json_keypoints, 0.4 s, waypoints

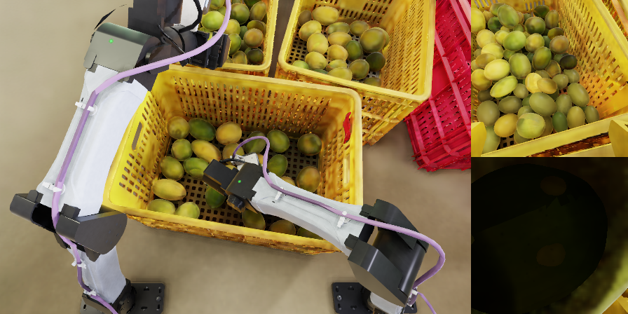R 265 -32 44, 30 -25 -92, 20 -93 32, 59. L 516 107 325, 73 -28 -62, -36 -93 0, 86. Camera 85 36 753, 36 -1 -93, 0 -100 0
{"right": {"points": [228.8, -2.6, 154.0, 257.3, 4.2, 31.1, 272.9, -69.2, 56.1]}, "left": {"points": [428.7, 140.9, 399.8, 497.5, 57.4, 325.5, 535.4, 156.8, 325.0]}}

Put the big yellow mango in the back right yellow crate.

{"right": {"points": [227.9, -1.9, 153.8, 255.6, 5.9, 31.3, 270.8, -65.2, 53.8]}, "left": {"points": [426.8, 141.9, 403.3, 496.7, 58.1, 330.1, 534.2, 158.4, 329.5]}}
